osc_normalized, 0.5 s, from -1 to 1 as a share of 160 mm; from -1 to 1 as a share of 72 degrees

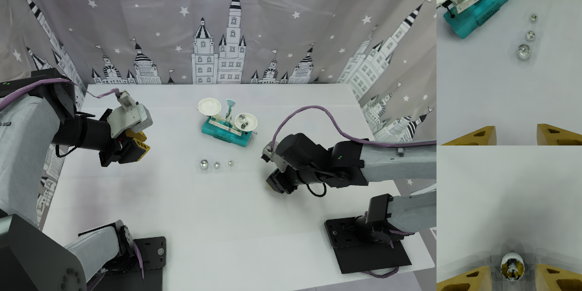R 168 -102 27, 32 25 -91, 63 -77 1, 26. L 209 242 184, 21 -66 -72, -95 -32 1, 25. Camera -73 127 626, 51 -11 -85, -11 -99 6

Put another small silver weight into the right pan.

[-0.001, 0.007, -0.007, 0.000, 0.000, 0.000, 0.45, 0.000, 0.000, 0.000, 0.000, 0.000, 0.000, 0.45]
